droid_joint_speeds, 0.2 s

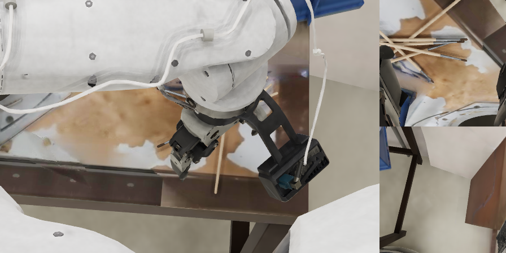R joints -67 -41 79 -135 -50 30 75, 455 -237 298, 81 13 -57, 17 -99 1, 120. L joints 11 -43 7 -117 47 -57 -60, 296 151 86, -1 -3 -100, -73 69 -1, 90. Camera -16 200 845, 40 -3 -92, 7 -100 6

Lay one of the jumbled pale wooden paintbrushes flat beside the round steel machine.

[0.00, 0.00, 0.00, 0.00, 0.00, 0.00, 0.00, 0.00, -1.37, -0.45, 1.51, -0.01, 2.59, 0.07, 2.78, 0.25]
